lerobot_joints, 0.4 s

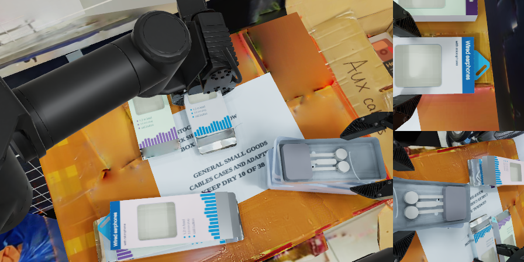R joints 57 -56 -51 -147 -27 34 64, 262 -242 88, 15 63 -76, 97 -24 -1, 88. L joints -88 9 -102 -74 161 23 72, 490 -49 7, 17 0 -99, -1 -100 -1, 82. Camera 164 54 698, 34 -10 -94, -28 -96 0
{"right_j1.pos": 57.4, "right_j2.pos": -55.8, "right_j3.pos": -51.0, "right_j4.pos": -146.8, "right_j5.pos": -27.0, "right_j6.pos": 34.1, "right_j7.pos": 63.8, "right_grip.pos": 82, "left_j1.pos": -88.1, "left_j2.pos": 9.0, "left_j3.pos": -101.7, "left_j4.pos": -73.6, "left_j5.pos": 161.3, "left_j6.pos": 22.5, "left_j7.pos": 71.7, "left_grip.pos": 76}

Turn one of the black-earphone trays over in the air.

{"right_j1.pos": 57.2, "right_j2.pos": -55.9, "right_j3.pos": -51.0, "right_j4.pos": -146.9, "right_j5.pos": -27.0, "right_j6.pos": 34.2, "right_j7.pos": 63.6, "right_grip.pos": 29, "left_j1.pos": -89.1, "left_j2.pos": 9.5, "left_j3.pos": -100.8, "left_j4.pos": -74.4, "left_j5.pos": 162.6, "left_j6.pos": 22.5, "left_j7.pos": 73.2, "left_grip.pos": 88}
